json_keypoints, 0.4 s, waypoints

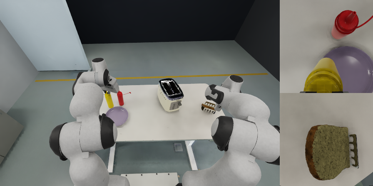R 534 -508 173, 15 -9 -99, 85 -49 17, 78. L 588 322 244, 0 1 -100, -34 -94 -1, 14. Camera -83 61 961, 68 2 -74, 0 -100 -2
{"right": {"points": [515.8, -497.9, 291.5, 491.9, -484.0, 164.8, 575.4, -532.5, 181.7]}, "left": {"points": [588.3, 321.4, 364.4, 582.6, 306.3, 244.3, 594.0, 338.2, 244.5]}}

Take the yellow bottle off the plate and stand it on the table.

{"right": {"points": [515.6, -497.8, 291.7, 492.0, -484.1, 165.1, 575.2, -532.2, 181.9]}, "left": {"points": [646.3, 355.4, 336.8, 641.6, 345.9, 216.8, 650.6, 363.8, 216.7]}}
